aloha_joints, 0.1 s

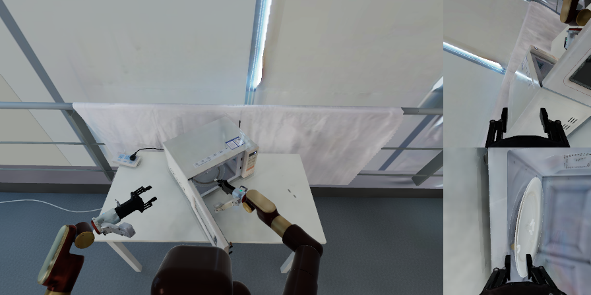R joints 61 28 -84 -58 -23 -9 1, 670 -46 73, 68 61 -41, 30 27 91, 23. L joints 23 55 -30 -119 -10 -25 -36, 431 241 351, 67 -74 -7, -36 -24 -90, 52. Camera -52 -39 1168, 68 -1 -74, 0 -100 2
[0.393, 0.966, -0.527, -2.077, -0.169, -0.437, -0.636, 0.73, 1.067, 0.488, -1.471, -1.012, -0.398, -0.150, 0.022, 0.33]

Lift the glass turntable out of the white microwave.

[0.393, 0.966, -0.527, -2.077, -0.169, -0.437, -0.636, 0.73, 1.074, 0.445, -1.472, -0.953, -0.399, -0.168, 0.018, 0.34]
